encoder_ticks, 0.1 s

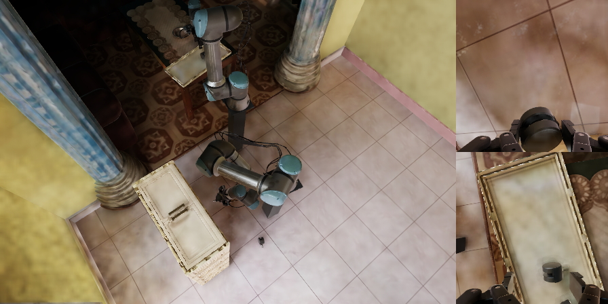R joints -8 -80 117 -127 -90 80, 66 -799 695, 1 0 -100, 4 -100 0, 72. L joints 34 16 120 -252 -85 -49, 318 112 194, 32 -31 -90, 13 95 -28, 54. Camera 540 727 2162, -19 -41 -89, -91 42 0
1955,1137,3380,607,1027,2957,72,2440,2225,3411,-814,1078,1489,54

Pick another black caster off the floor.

1955,1137,3380,607,1027,2957,72,2390,2210,3426,-984,1025,1707,13
